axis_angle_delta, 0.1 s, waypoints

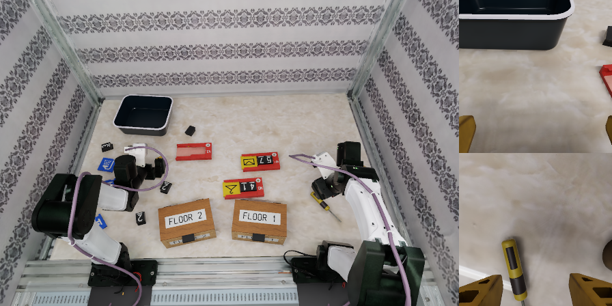R 239 -333 91, 40 0 -92, 41 -89 18, 45. L 380 281 57, 90 -4 -44, -5 -100 -1, 93. Camera -167 -41 893, 56 2 -83, -1 -100 -3

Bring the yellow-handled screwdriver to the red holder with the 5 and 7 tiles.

right position: -3.8 0.2 0.8; rotation: 0.17 0.71 0.68 14.4; gripper: 4.4
